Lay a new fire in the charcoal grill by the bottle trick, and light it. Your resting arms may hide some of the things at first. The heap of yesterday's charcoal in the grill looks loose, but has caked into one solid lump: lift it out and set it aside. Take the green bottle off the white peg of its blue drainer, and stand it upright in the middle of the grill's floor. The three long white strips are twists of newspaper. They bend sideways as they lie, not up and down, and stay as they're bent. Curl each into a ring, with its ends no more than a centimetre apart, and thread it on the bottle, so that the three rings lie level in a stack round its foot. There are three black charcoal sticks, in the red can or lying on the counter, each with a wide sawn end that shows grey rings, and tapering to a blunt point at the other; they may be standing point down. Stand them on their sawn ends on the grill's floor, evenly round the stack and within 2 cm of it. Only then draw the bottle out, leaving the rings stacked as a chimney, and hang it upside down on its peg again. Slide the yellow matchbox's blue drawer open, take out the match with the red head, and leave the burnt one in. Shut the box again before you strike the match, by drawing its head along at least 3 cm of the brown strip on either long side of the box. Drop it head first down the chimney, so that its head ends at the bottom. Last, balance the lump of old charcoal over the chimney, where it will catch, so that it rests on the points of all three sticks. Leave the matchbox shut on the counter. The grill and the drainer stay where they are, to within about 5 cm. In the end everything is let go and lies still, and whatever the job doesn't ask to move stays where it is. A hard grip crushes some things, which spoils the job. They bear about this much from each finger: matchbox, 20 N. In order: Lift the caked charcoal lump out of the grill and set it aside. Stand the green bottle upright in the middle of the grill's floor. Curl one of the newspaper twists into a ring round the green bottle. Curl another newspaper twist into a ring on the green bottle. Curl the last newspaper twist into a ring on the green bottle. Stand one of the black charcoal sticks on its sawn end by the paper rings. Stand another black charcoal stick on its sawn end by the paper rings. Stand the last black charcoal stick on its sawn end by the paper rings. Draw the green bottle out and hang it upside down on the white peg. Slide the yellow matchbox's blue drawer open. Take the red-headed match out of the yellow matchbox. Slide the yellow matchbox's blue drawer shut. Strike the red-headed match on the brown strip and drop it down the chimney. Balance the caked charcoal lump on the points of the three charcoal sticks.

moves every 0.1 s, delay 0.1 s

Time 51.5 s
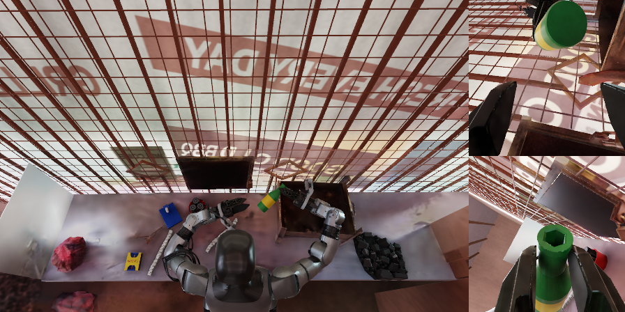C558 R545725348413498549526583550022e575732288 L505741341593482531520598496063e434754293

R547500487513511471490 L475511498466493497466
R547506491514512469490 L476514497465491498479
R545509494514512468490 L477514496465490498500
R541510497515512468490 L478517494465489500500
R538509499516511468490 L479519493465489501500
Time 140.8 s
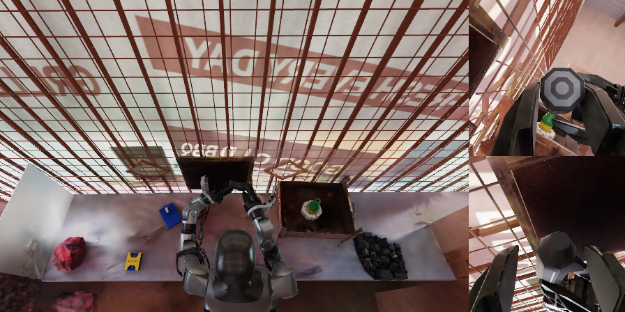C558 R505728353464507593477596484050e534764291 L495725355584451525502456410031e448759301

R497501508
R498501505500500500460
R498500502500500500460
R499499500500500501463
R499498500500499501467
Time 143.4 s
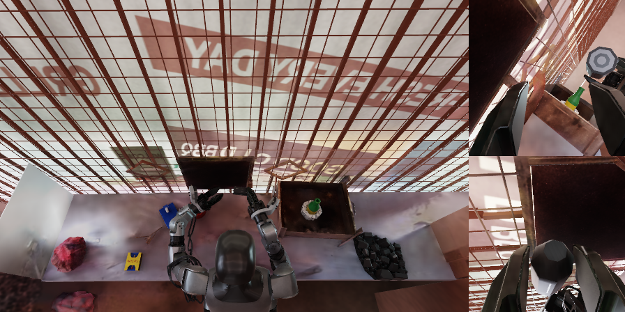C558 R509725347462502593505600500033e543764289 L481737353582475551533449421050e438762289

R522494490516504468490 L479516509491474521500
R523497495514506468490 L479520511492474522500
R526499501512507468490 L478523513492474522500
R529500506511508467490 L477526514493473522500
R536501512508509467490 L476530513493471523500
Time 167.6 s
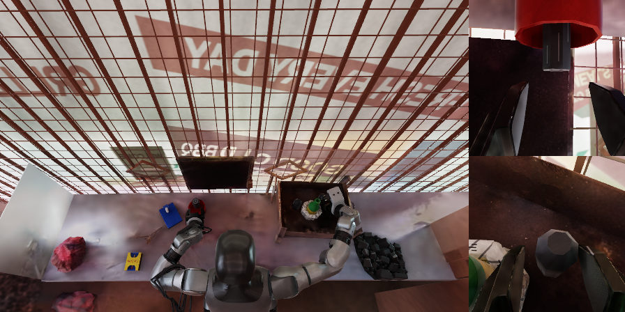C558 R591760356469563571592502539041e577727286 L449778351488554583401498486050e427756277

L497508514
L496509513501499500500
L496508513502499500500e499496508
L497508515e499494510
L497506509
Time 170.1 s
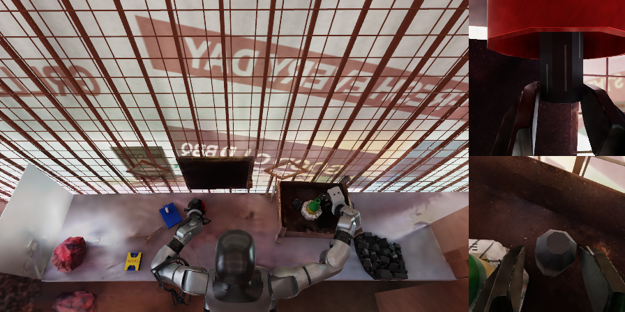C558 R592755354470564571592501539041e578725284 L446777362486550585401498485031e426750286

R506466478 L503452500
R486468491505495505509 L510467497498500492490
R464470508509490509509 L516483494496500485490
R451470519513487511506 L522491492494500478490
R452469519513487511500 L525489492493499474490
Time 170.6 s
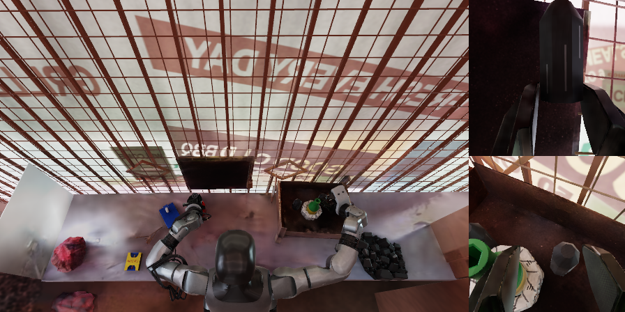C558 R583742354457553573587504549049e579721280 L452767360495556583402515485031e425745288

R446465516514485512500 L528485490492499470490
R441462513514484512500 L531481488491499468490
R436458506515483513500 L532477487490500467490
R433456502515482513500 L533475486489501466490
R432456493515480514500 L532473484488501466490
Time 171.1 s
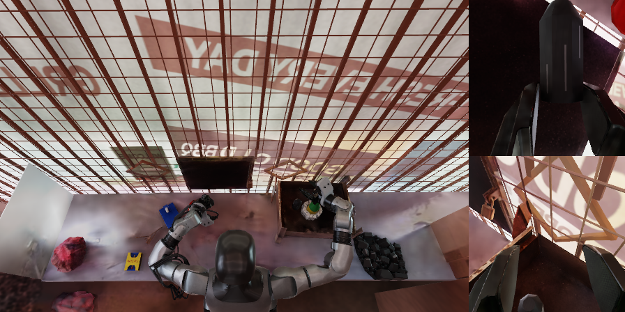C558 R557727357432529567572506570049e579723282 L466759355523563574419555478031e426747290

R431457487514480514500e499511506 L532471483487501466490
R432464476513480513500 L531468482487502467490
R433472468511481512500 L530467482486502467490
R446492466508485510500 L530466481485502467490
R456508467506489510500 L529466481485503467490
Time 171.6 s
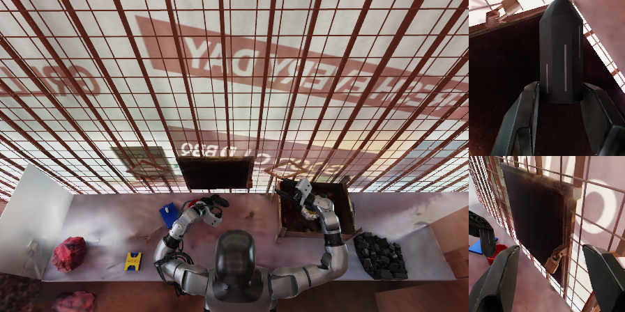C558 R532718348414508551551505586049e578728281 L479747348553558562450580467031e429749293

R466511467507492510500 L527467481485503468490e506501508
R467502465510493511500 L526468481484503468490e506500508
R471491466513493511500 L526469482485503469490
R474485466514493510500e494526489 L526470483485504469490
R478482469514494508500 L521474485487503473490
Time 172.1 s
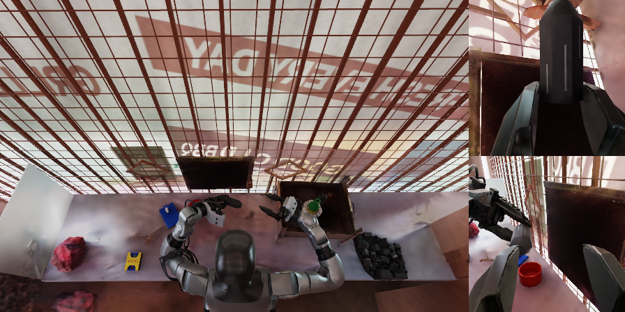C558 R518720332409486540540502592049e578740274 L492732340581536547492585448031e435752297

R481483471512494507500 L518477487488503476490
R489490482508497504500 L515482490490503480490
R495496491504499502500 L513484491491503481490
R499500498 L512486492493502483490
L511487493493502485490
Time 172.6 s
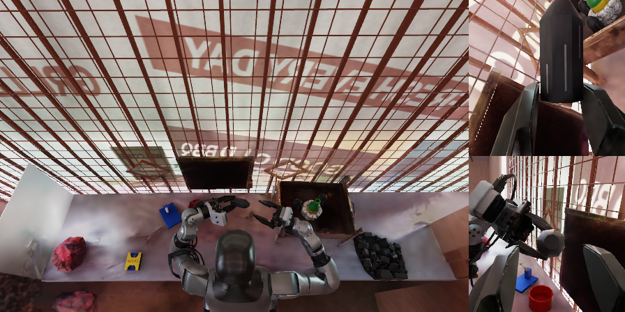C558 R515717327409478534536495593049e576744273 L498725336590517540513577438031e440755300

L507492496496501491490e504502501
L503496498498501496490e499499500
L502499499
L502500499
hold
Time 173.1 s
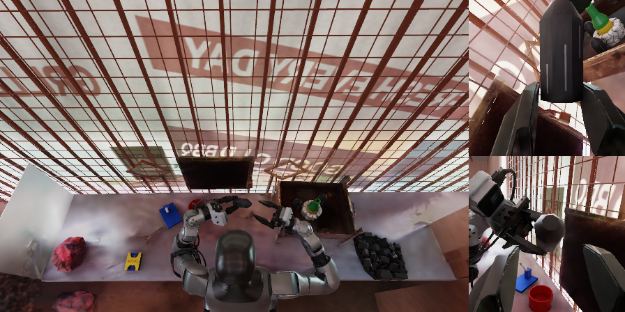C558 R515717327409478535536496593049e576744273 L500723335591511539519574435031e442756300

hold
R492498504
R485497507
R481498507
R488503505
R490503504497499500500
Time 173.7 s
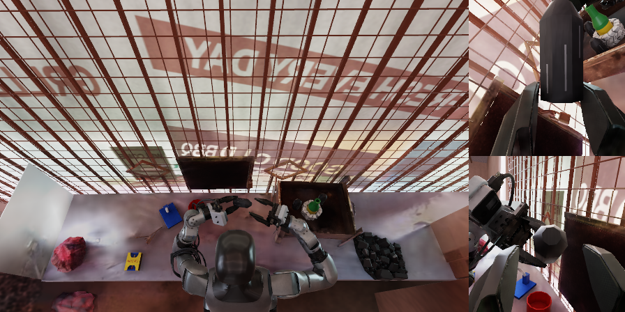C558 R510715329409478535537495593049e575744278 L500723335591511539518573435031e442756300

R490501504
R490500504
R491501505
R492501505
R492501505
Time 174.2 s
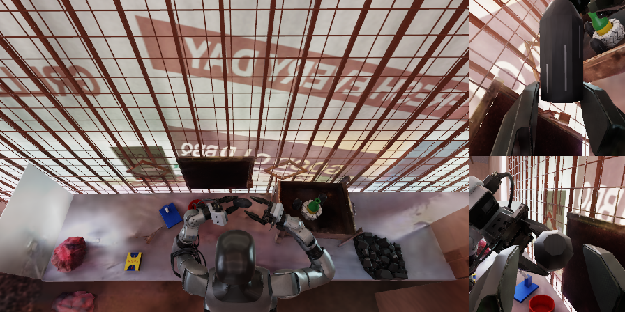C558 R506714330409477534536496593049e574745281 L500723335592511539518574435031e442756300

R492501505
R495501504499500499460
R497501502499500499460
R499502502499501499464
R499501501499500499468
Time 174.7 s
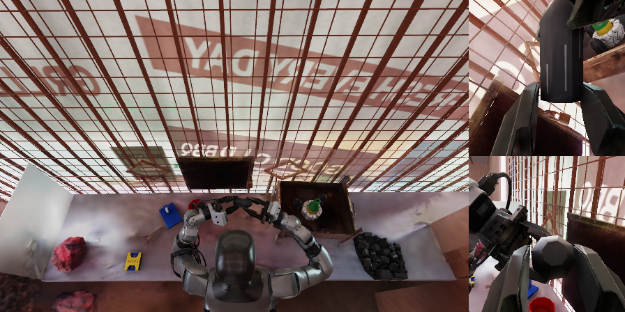C558 R504714331409478534536496593032e573745283 L500723335592511539518573435031e442756300

R499501501499500499468
R499501501499500500468
hold
hold
hold
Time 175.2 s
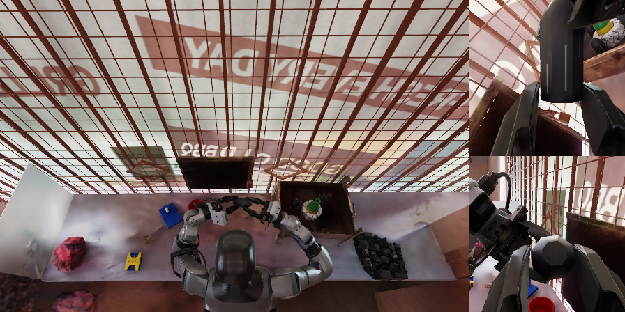C558 R504714331409478535536496593032e573745283 L500723335591511539519573434031e442756301

hold
L501500499501500500519
L501499499501500500519
L501500499501500500516
R501496499 L499501502
R501496499 L499501503
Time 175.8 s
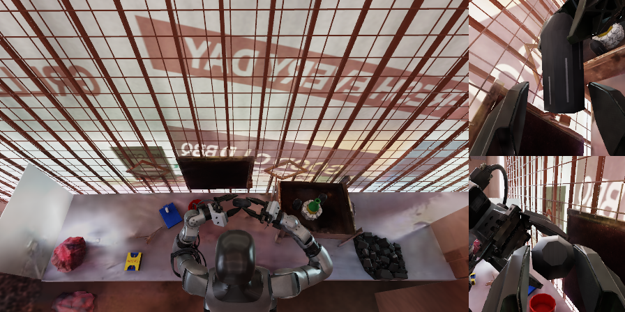C558 R504715331409479535536498593032e573745283 L500723334592511538518574435049e442756300

R501497499 L499501502
L499501502
L489500497
L479498492
R512504506496504496490 L471495488
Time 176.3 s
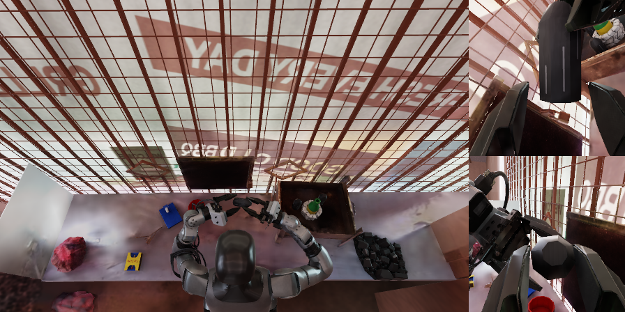C558 R504715331409478535537497593032e574743282 L497723334591512540519573435049e441757299

R523506511492508492490 L471494485
R536511516487513488490 L481495489
R542511517485514487490 L491497493
R550514515483517485490 L498499497
R556516512482518485490 L500500498e493497496
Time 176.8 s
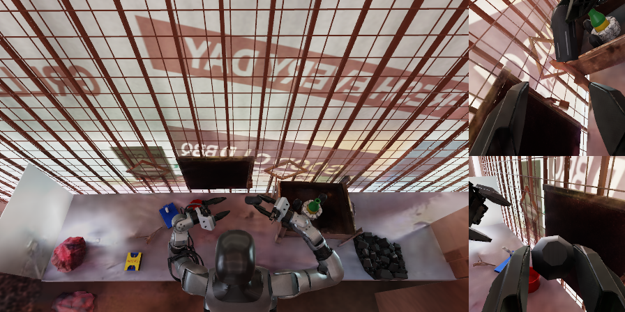C558 R521721337416507555555507583032e579733274 L490721331591511540520574436049e438757296

R561519506481519484490 Le493497496
R564518502481519484490
R567519495481519484490 L501500498
R569520491482520483490
R570523487483521483490
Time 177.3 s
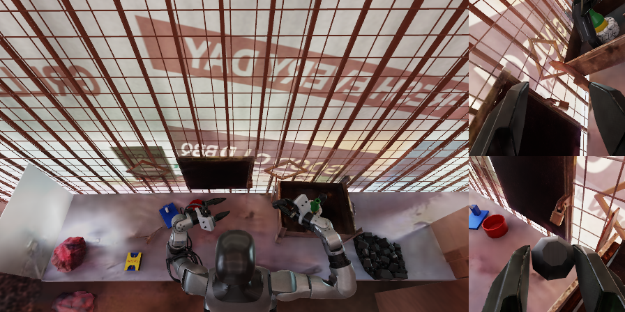C558 R545731337436540566575514564032e581724266 L490721330592511539519574435049e437757295

R568521485484521483490
R562518484486520486490
R559516485487519487490
R551512487490517489490
R547511488491517490490
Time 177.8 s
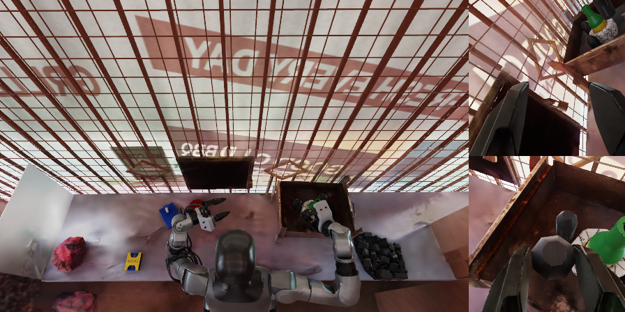C558 R569740330465565567592509539032e581722261 L490721330592511539519574435049e436756295

R541508489493515491490
R538507489493514492490 Le494497497
R526504493496509494490 Le494497497
R515501497498506496490
R507499500499503498490
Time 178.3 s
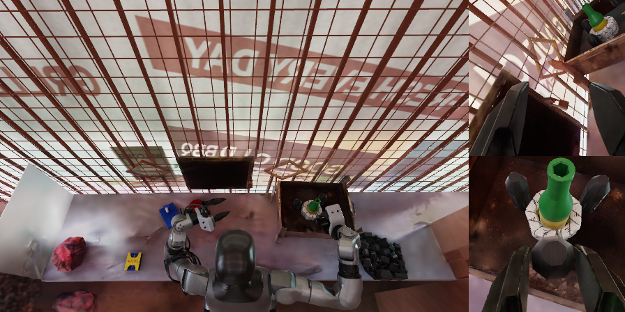C558 R581743327481572566597504525032e581721259 L490721330592511539519574435049e435756294

R505500499
R505500500
R504500500
R504500500
R503500500
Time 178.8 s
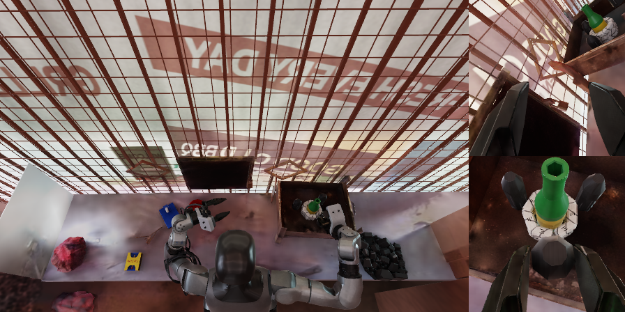C558 R582743327482573566597503523032e581721259 L490721330592511539519574435049e435756294

hold
hold
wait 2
R500514498
R500526498
R499531498
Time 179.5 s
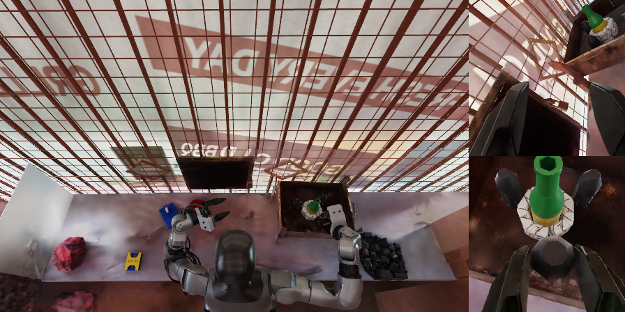C558 R583748326483573566598504521032e581723258 L490721330592511539519574435049e435756294

R497519500
R497514502
R497513502
R498515501
R498512502
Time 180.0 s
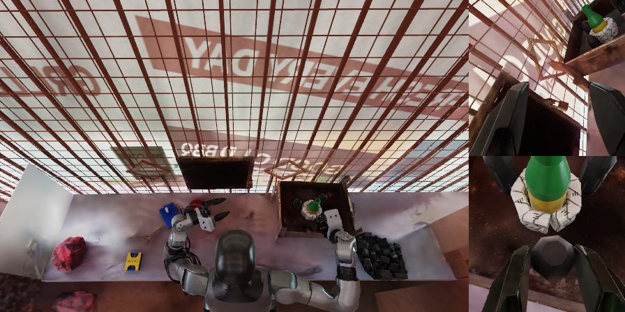C558 R583755326483574566598503521032e580727256 L490721330592511539519574435049e435756294

R498510502
R497508503
R497507503
R497507504
R497507504
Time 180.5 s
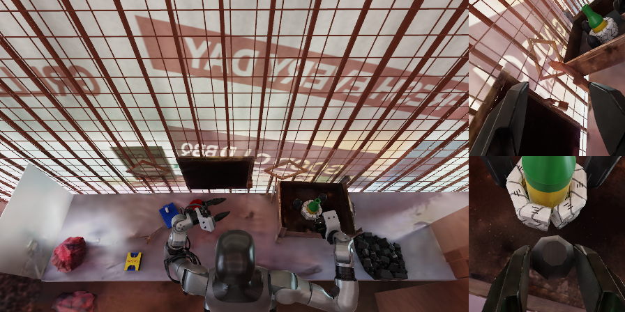C558 R582759327483574566598503522032e580729256 L490721330592511539519574435049e435756294

R498505503
R499502502
R499500501501499500514
R498500501501499500509
R498499501501500500507
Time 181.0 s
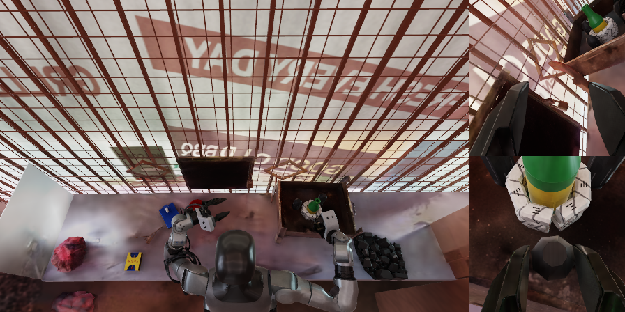C558 R582760328483573566597502522041e580729256 L490721330592511539519574435049e435756294

hold
hold
R498499500
hold
hold
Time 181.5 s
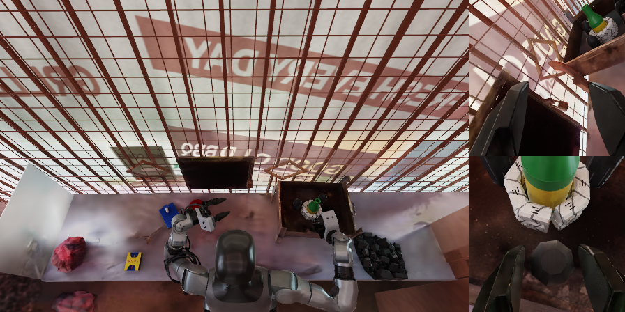C558 R582760328484573566598502522041e580729256 L490721330592511539519574435049e435756294

hold
hold
hold
R500500500500500500460
R500501500500500500460
R500501500500500500468
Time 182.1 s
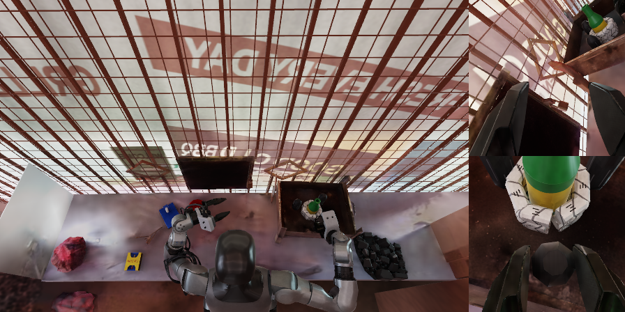C558 R582760328484573566598502522032e580729256 L490721330592511539519574435049e435756294

R500500500500500500468
R500501500500499500468
R499499503
R499497505
R500499505
R500502505
R501503503499501500514
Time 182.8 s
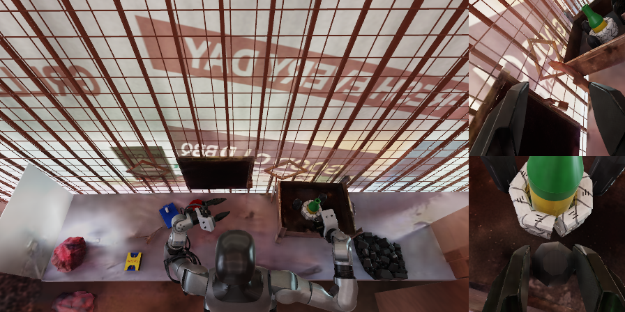C558 R581760329483573566597502523032e580729257 L490721330592511539519574435049e435756294

R501501502500501500509
R501501500499500500507
hold
hold
hold
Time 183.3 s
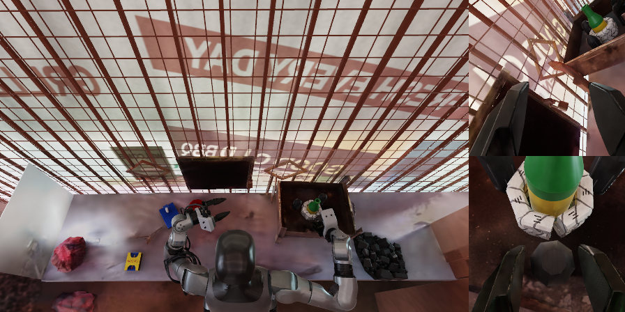C558 R581760329483573566597502523041e580729258 L490721330592511539519574435049e435756294

hold
hold
hold
hold
R500487498 L510504503506499500521
R501475495 L521507506513498500521
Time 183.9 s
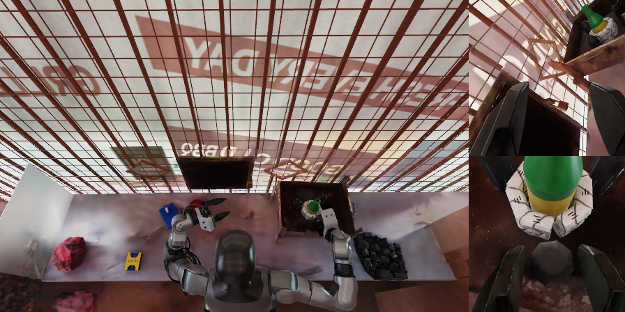C558 R582758329483573566597502523041e580728257 L492722330592509539519575437063e437758293

R503464486 L528510510520496500511
R504462479 L531510511524496500500
R502472486508499503500 L533512511527496500500
R501483496514497504500 L535514512530496501500
R498488506520494505500 L533515511531497502500
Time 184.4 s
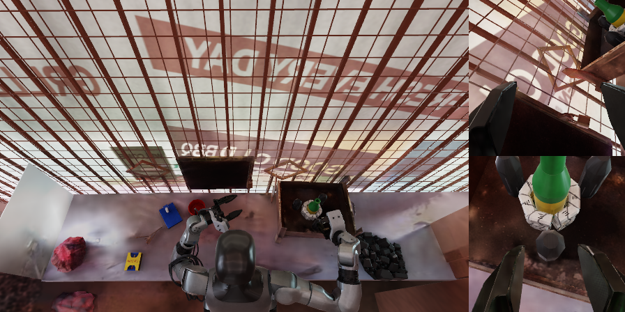C558 R582747324477565572597505525041e580727254 L505728336589493545523592468069e442763292

R497487511522491504500 L530515510532498502500
R497486518521489503509 L523514508530501502500
R500487521518489503509 L518512505528504503500
R504493518513491503505 L511509502525507503500
R506499514510492503500 L507507501522508504500
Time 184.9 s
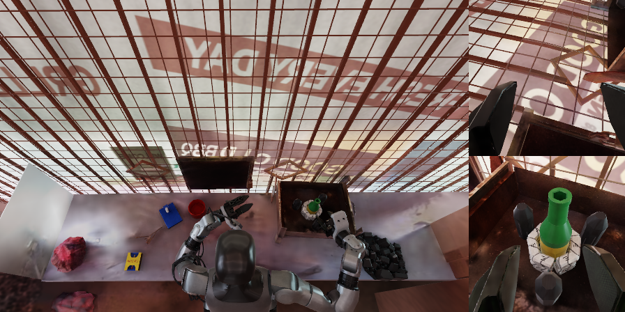C558 R581741331463542583592502540049e579734254 L512733341590480538521598503069e444764293

R506504509508494503500 L504505500518509503500
R506505507507495503500 L502503498515509503500
R503505504504497502500 L501503498513509502500
R502504501 L500502498512508502500
R500503499 L500500498508505501500
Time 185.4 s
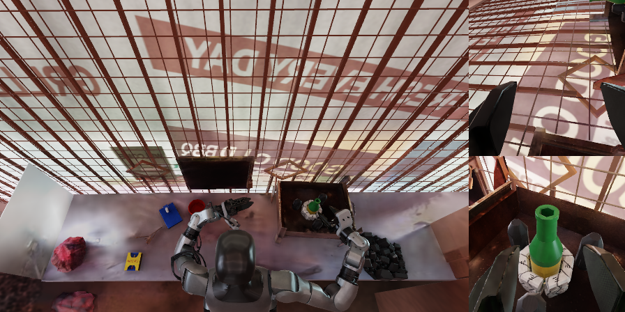C558 R584742334456532584589502546049e579736258 L513735341595477520519596522069e444759298

R500502499 L500500498504502501500
R499502500 L501498498
R499502500 L501497499
L501497499
L501497499
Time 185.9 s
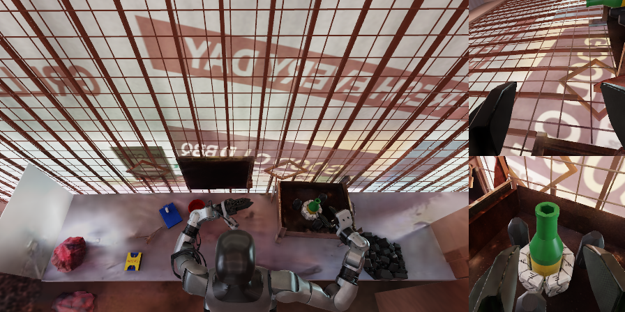C558 R584742334456532584589502546049e579737258 L513736341596477519518596523069e444758299

L501497499
L501497499
L500497499
L500498500
hold
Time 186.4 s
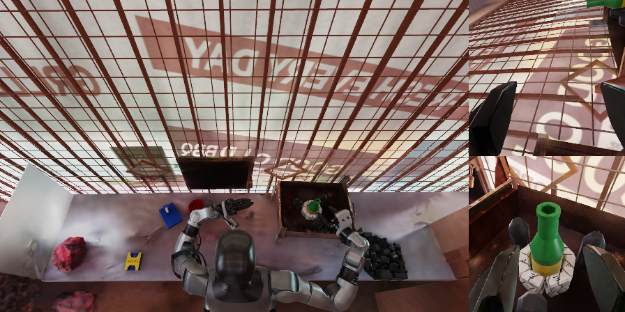C558 R583742334456532584589502546049e579737258 L513736340596477518518595524069e444758300

hold
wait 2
R497502507
R493504513
R491505517
R491505515
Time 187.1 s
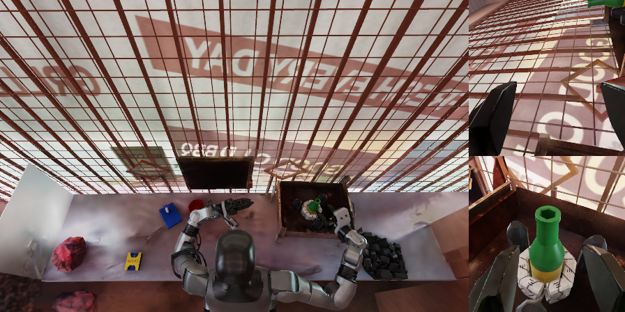C558 R581743338456532584589502546049e579737260 L513735340596477518518595524069e444758300

R493504513
R496502507
R497502506
R497501506
R496501508
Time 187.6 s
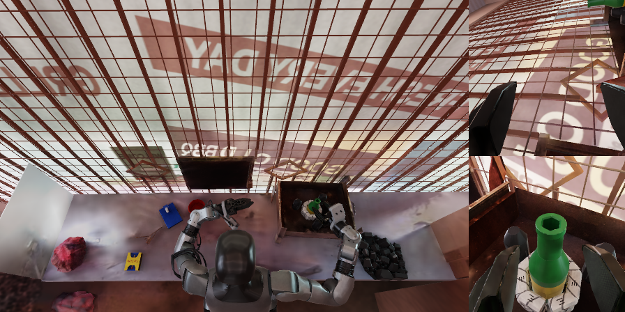C558 R579745342456532584589502546049e579738263 L513735340596477518518595524069e444758300

R497501508
R496501508
R498501506
R500500503499500499460
R501499502500500499460
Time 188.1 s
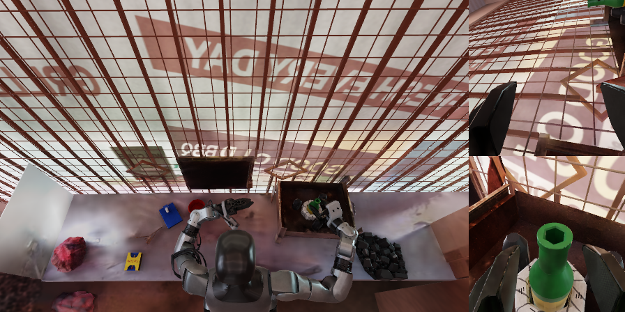C558 R578746344455533583589503546036e579738265 L513735340596477518518595524069e444758300

R501498501500500499464
R500498501500500500478
R500498501500500500478
R500498501501500500478
R501498501
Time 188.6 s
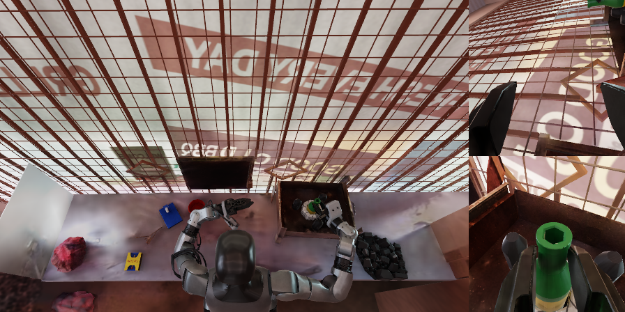C558 R578746344456533583589503546022e579738265 L513735340596477518518595524069e444758300

R500498500
hold
R499498500
hold
hold
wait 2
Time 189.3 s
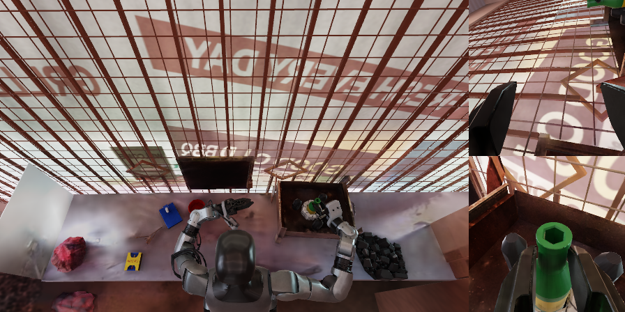C558 R578745344456533583589502546022e579738265 L513735340596477518518595524069e444758300

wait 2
R500492500
R500483500
R500478500
R499475500
R499474500
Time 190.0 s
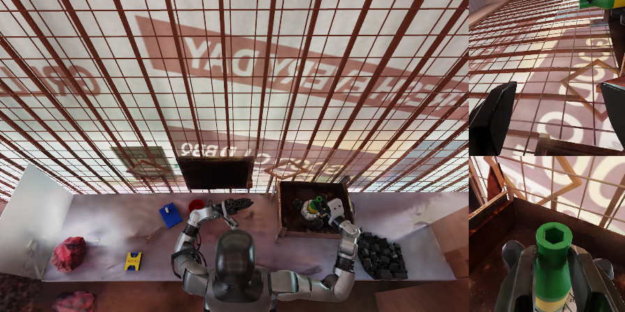C558 R578738344457534584589501546022e580733266 L513735340596477518518595524069e444758300

R499473500
R499465500
R499457500
R489466500497498509490
R480484499494496517490
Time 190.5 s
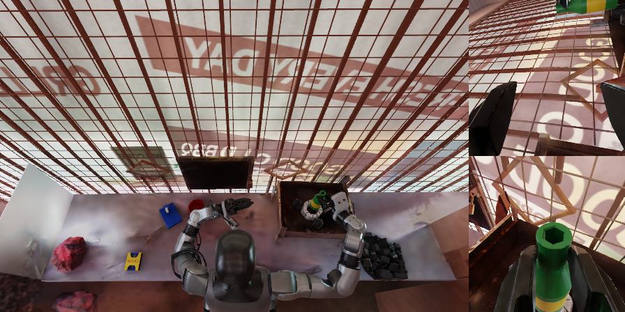C558 R577724345456533583588501547022e581727268 L513735340596477518518595524069e444758300

R470495498490493524490
R466499498488492526490
R462498498487489529490
R460499498485487531490
R459502499484485533490
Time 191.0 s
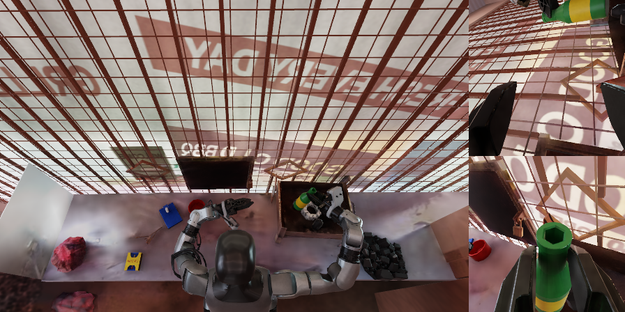C558 R561721345431522569570544556022e580725275 L513735340596477518518595524069e444758300

R460503500483485533490
R459505503483485532490
R459506505483484531490
R461506508485485528490
R464508509485487525490
